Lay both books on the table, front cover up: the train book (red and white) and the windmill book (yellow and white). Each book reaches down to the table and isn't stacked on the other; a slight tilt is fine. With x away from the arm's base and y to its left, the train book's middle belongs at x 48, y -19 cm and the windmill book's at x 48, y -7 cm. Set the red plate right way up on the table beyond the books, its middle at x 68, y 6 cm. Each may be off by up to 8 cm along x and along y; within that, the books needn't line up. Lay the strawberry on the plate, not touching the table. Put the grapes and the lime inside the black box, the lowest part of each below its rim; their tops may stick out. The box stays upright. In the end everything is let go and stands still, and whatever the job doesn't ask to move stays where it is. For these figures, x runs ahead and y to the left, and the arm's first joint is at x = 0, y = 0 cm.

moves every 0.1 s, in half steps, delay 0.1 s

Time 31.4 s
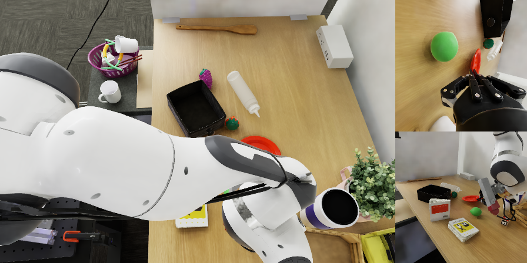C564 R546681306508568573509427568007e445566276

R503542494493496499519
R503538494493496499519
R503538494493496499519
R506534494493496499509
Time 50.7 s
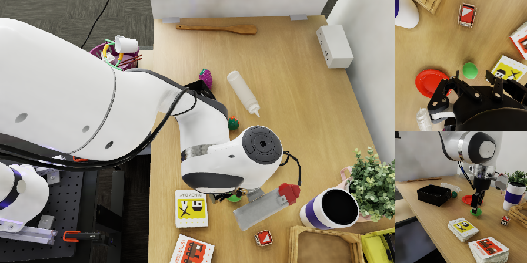C564 R525683289499600501410500457080e431546285

R508526500
R508518500497504500460
R507514501497504500460
R507512501497504500460
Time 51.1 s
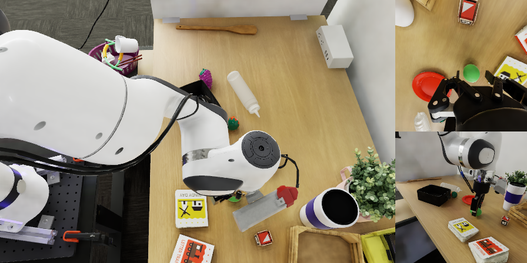C564 R525687289499600501410500457073e433548284

R506510500499504499460
R507508498499504499460
R506506497499504499460
R504480498497504500460
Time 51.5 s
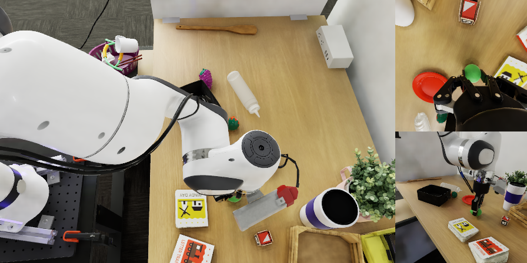C564 R526687289500600501410500457048e433548285

R503454497497504500460
R501424499
R494398497
R487402499
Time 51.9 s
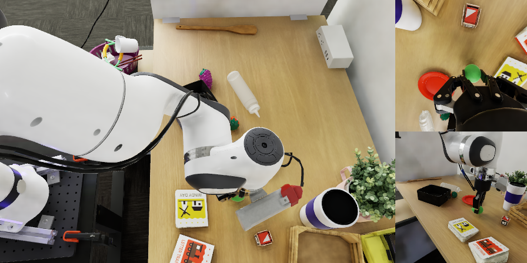C564 R528683289501600500409502458048e432547285

R483416500
R480446503
R479472505
R478488506502502507490
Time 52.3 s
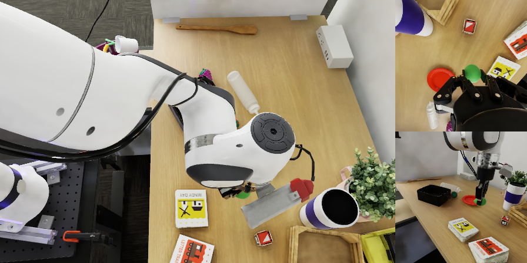C564 R529672288502600499409502458048e427543285

R478494506502502507490
R480494506
R483492506
R489492506
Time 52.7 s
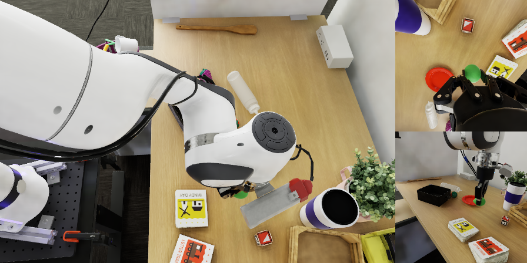C564 R527671288500600499409500458048e427542285

R492492503
R494496503
R496498502
hold
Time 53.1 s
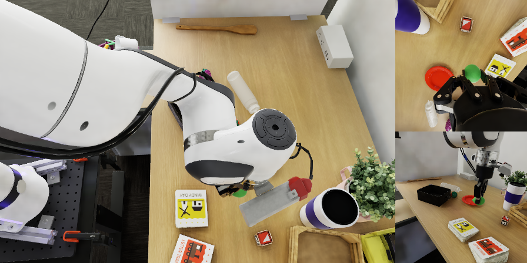C564 R526670289499600499409499458048e426542285

hold
hold
hold
hold
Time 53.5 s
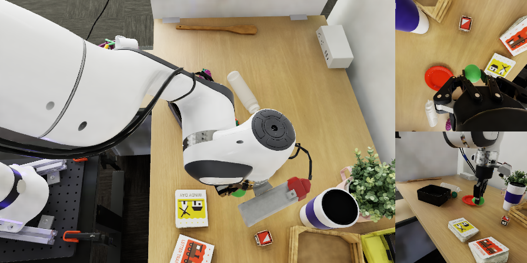C564 R526670289499600500409499459048e426541286

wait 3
R491498530
R479496560
R460490606
R447486637
R436482660
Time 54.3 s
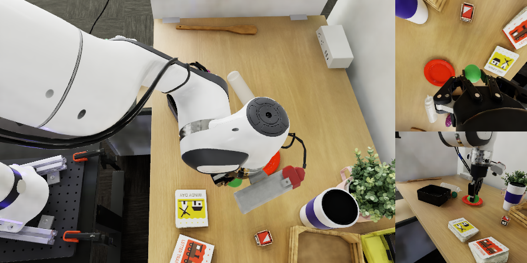C564 R523670299498600501409499458048e424540288

R432482667
R432482667497502494490
R434482663497502494490
R443496644496502493490
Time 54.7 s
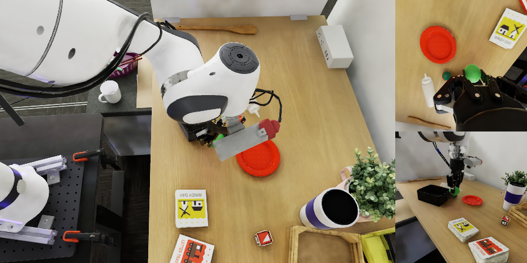C564 R512667326497600501409498458048e419537295

R453508629496502493490
R469540591496502493490
R483566561496500493490
R501588528497500494490
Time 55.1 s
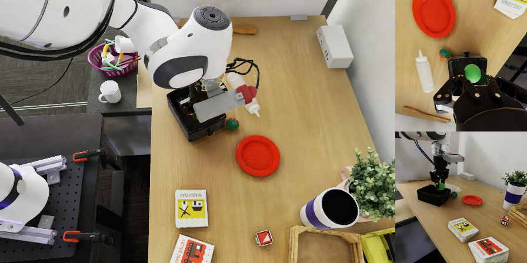C564 R502668347497600501409498458048e417536301

R514602511497500494490
R520592502
R523578499497500494490
R524554501497500494490
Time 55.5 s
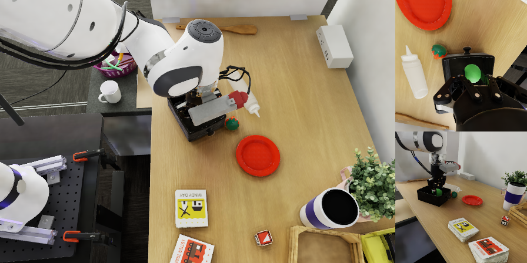C564 R500679349497600501409498459048e422540302

R526534502496500493490
R526522502496500493490
R526514505496498493490
R526512505496498493514
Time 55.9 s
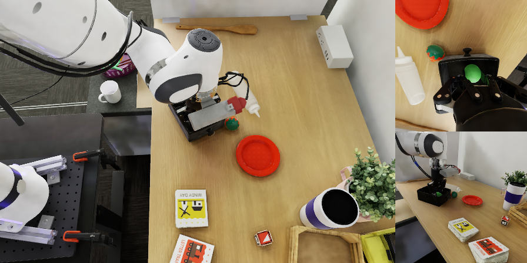C564 R500683349497600502409498459048e424542303

R526512505496498493514
R524512504496498493514
R521514504497500494508
R514512502
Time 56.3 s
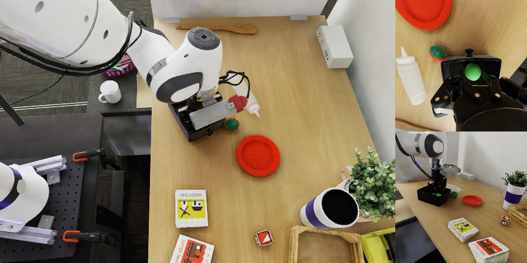C564 R502684349499600500409499459062e425542304

R509508503
R504504501
R501498499
hold
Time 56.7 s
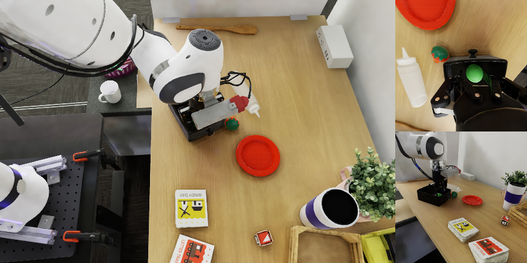C564 R503685349500600500409500459062e426544305

R499496499
R496496499
R496496499
R496496499
R496496499
R496496499
R496496499
R496472499
R497448500
R496422516
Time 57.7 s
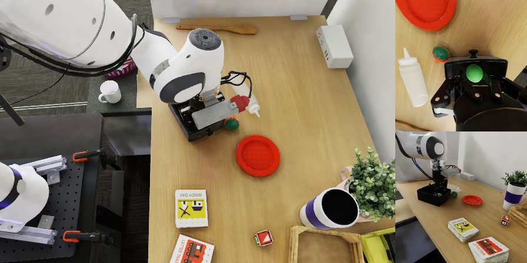C564 R504684349501600500409501459062e425543304

R492406531500504503500
R491416571500508506500
R493432606502514507500
R497460643502518507508
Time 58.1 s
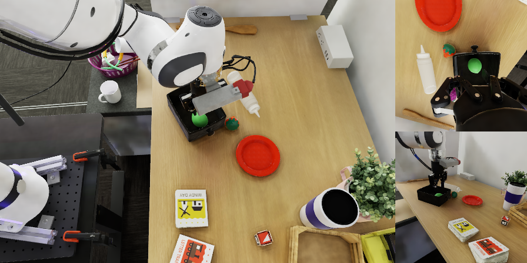C564 R505673355503600499408503460062e421540305

R500482666502520507508
R505502670502520510509
R512516665502518510500
R518530635500516508500
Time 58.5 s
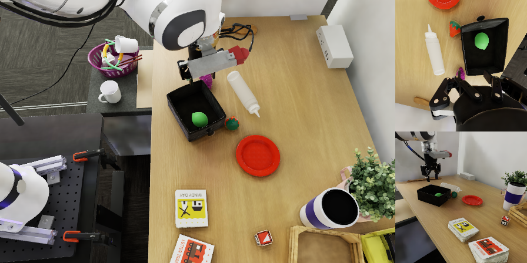C564 R504666378503600500405503469072e421543312

R520538607499514507500
R520540563499510507500
R518538533497506506500
R516528512496502504500
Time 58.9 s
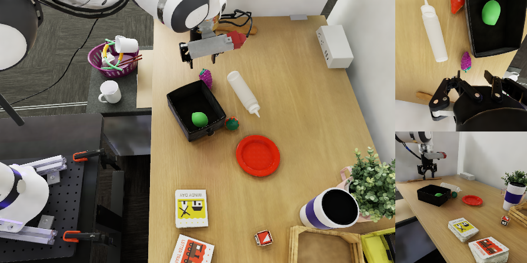C564 R505670394502600502403502475073e426550319

R511518503496502504500
R508510500
R504508498
R504508498
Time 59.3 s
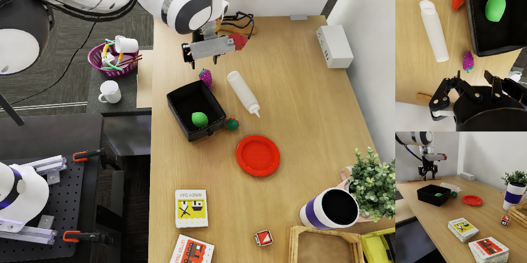C564 R506671395501600502403502476073e428552320

R503508497
R503508500
R503506500
R501504501
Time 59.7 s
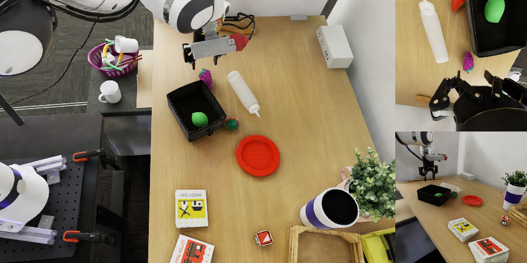C564 R506672394500600500403500476073e428553321

hold
hold
hold
hold
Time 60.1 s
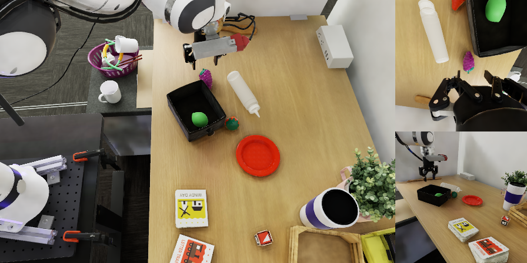C564 R507673395500600500403500476073e429554321

hold
R503510494
R507522490
R508538488
R511552491
R510558498
R510560504
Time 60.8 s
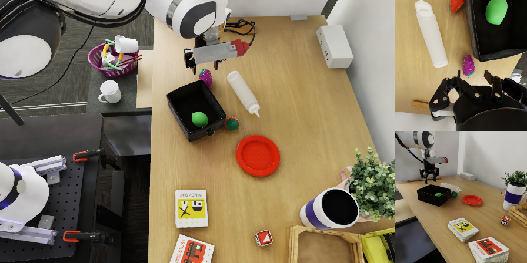C564 R507677392499600498403498476073e430556322

R509554508
R510546510506498497500
R509534511506498497500
R512524511504498496500
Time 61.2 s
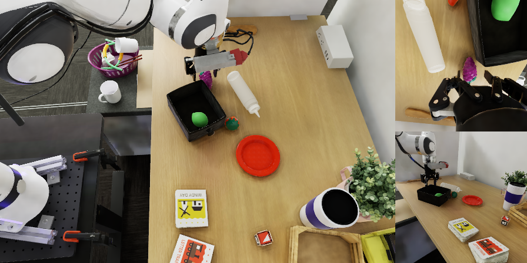C564 R507685392498600498403497476073e433559323

R510516510504498496460
R510512510504500496460
R509510511506500497460
R507508510506500497460
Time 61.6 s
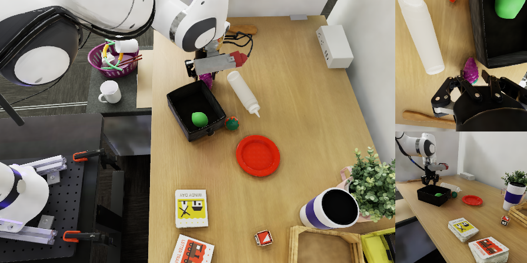C564 R507687392498600498403497476055e433561323

R507506510506500497460
R507506510506500497460
R507478510506500497460
R507452510506500497460
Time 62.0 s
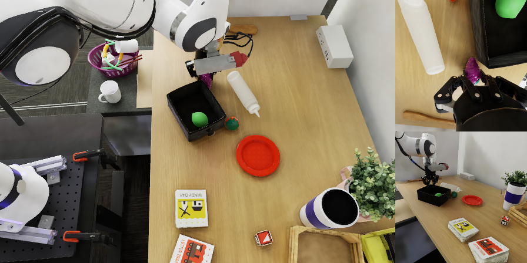C564 R508687392498600498403498476045e433561323

R504422507
R497398503
R489404497
R482416496
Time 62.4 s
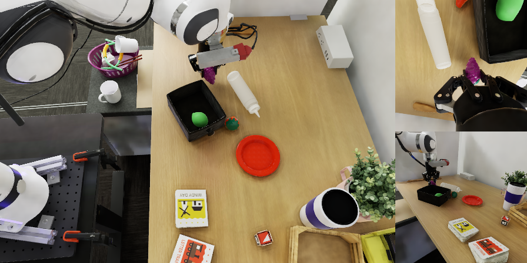C564 R511679393501600499403501476045e432558323

R480448495
R477472495503500506490
R477488495503500506490
R476492494503500508490
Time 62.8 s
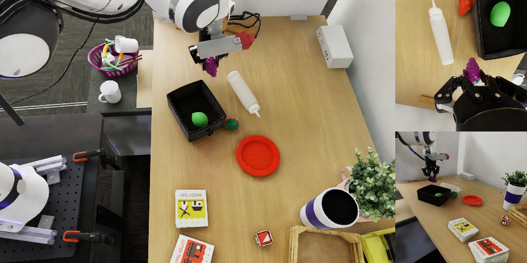C564 R511671394503600498403502475045e429555321

R476492494503500508490
R477492495504500507490
R480492495503500506490
R486492495
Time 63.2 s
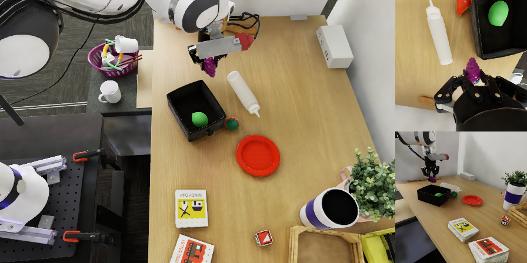C564 R510672394501600499403501476045e429555321

R490492496
R494494497
hold
hold
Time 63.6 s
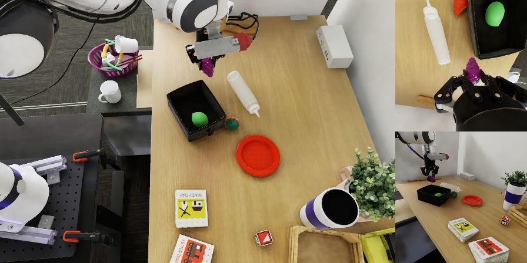C564 R508670393500600500403499476045e429553320

hold
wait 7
R489496476500486500490
R479492450500470500490
R459482412501450499490
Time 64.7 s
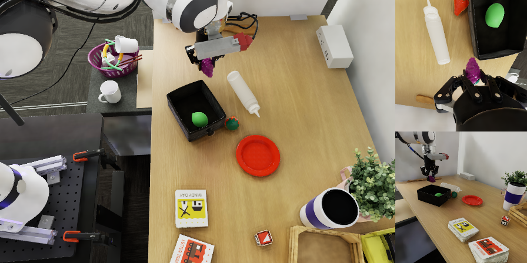C564 R507671392499600499404499472045e428552319

R444474384501438499490
R439480376503436497490
R437492380503438494490
R447524411503452494490
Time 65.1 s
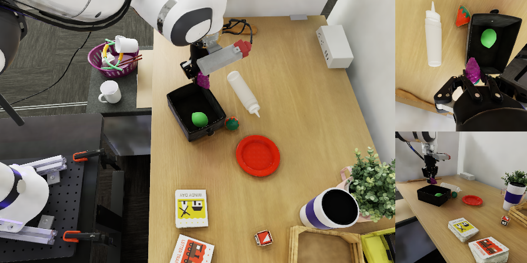C564 R502669377497600499416497445045e425545311

R457552440503466494490
R472570471503480494490
R487576490503488494490
R501566501501492493490
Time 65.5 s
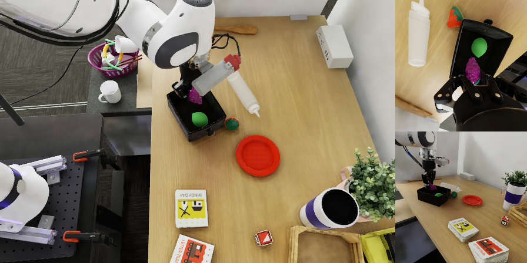C564 R495676367497600499426497432045e422541307

R513556504501494493490
R518540504501496493490
R518526504501498493490
R519516507500498492490
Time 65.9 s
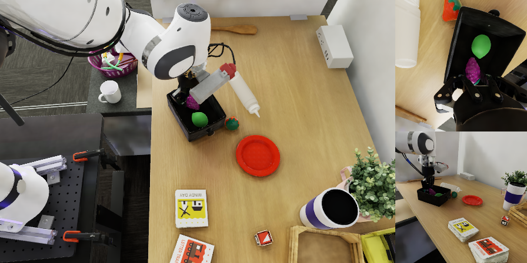C564 R493683366496600500428497431045e425544307

R519510507500498492490
R519508507500498492514
R519508507500498492514
R519508507500498492514
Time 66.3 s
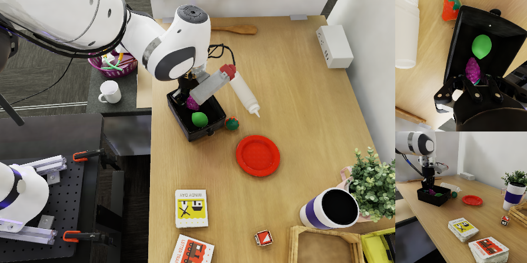C564 R494683366497600500428497431048e425544307

R514508505500500494507
R509506505
R506504506
R504502504
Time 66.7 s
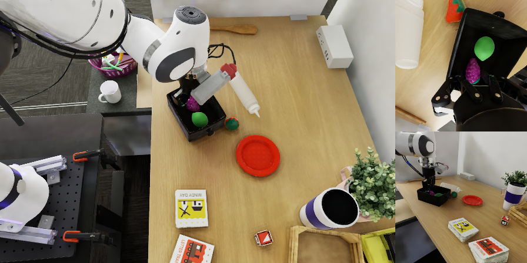C564 R495684366499600500429499430058e426545308

R504500504
hold
hold
hold
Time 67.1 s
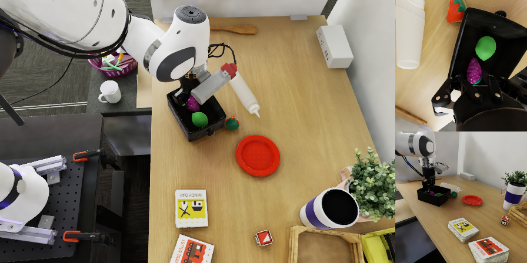C564 R496684367500600500428500430058e426545308

hold
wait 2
R499472499
R500448497
R510422490500490500500
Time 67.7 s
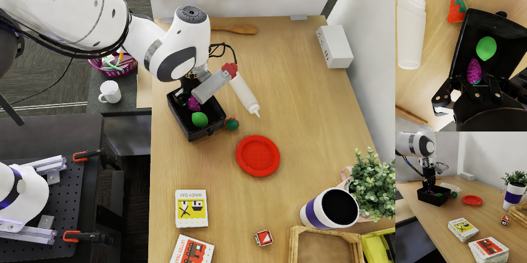C564 R496684367500600500428500431058e426545308

R517402483499480501500
R539410465500458503505
R558428453500442506505
R578456444502428507509
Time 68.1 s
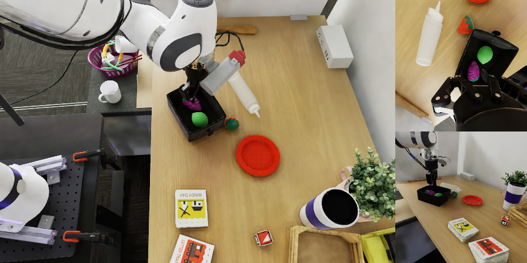C564 R503673365503600499437501423061e423542306

R590478440502418507505
R596496445502416507507
R598508452502416507500
R583518465502428507500
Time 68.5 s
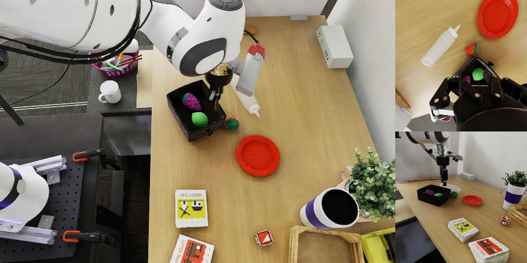C564 R517668355503600498470499405070e427544301

R569524477503440508500
R541526492503460508500
R521524501503474506500
R506514506503484506500
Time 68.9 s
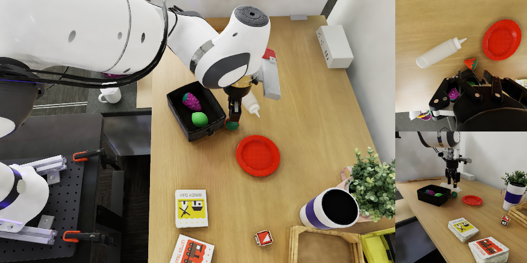C564 R527672350502600499496499400071e434550298

R497502506503488506500
R496494504503492506500
R494492503502494504500
R493492502502494504500
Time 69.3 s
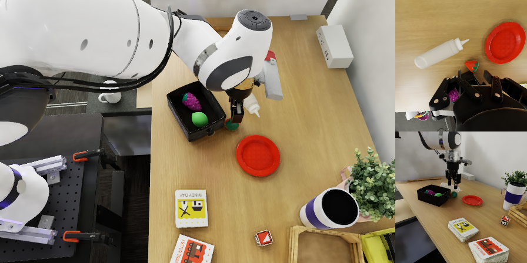C564 R528674350502600499499499400071e436552298

R493494502502494504500
R494496500502494504500
R496498499
R499500499
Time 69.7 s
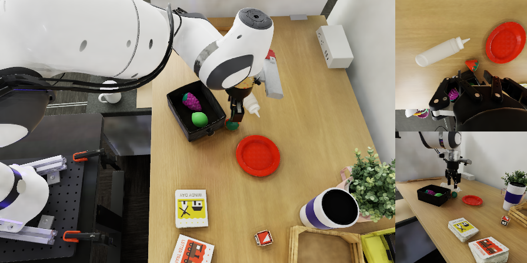C564 R528673351501600499502499400071e436552297

hold
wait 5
R506510497500508500500
R510522493500514500500
R512538490500518500500
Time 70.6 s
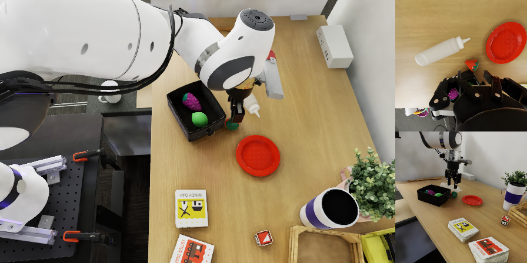C564 R528674350500600500502500400071e437553297

R514550488500520500500
R514556494500516497500
R514558500501510496500
R514552502500508494500
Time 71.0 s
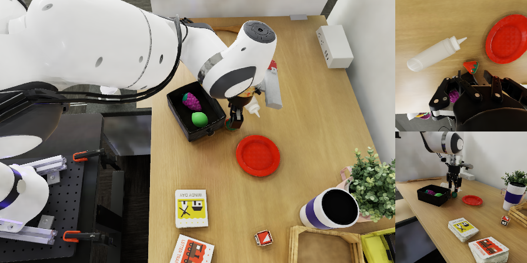C564 R528680348497600500496500400071e439556297

R513546504498506493500
R514534502498506493500
R514524502498504493500
R514516502497504492460
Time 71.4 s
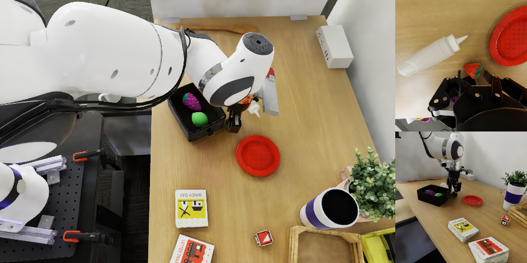C564 R528687349496600501495501400071e442559297

R516514501497504492460
R514510502497504492460
R513508501497504492460
R513506501497504492460
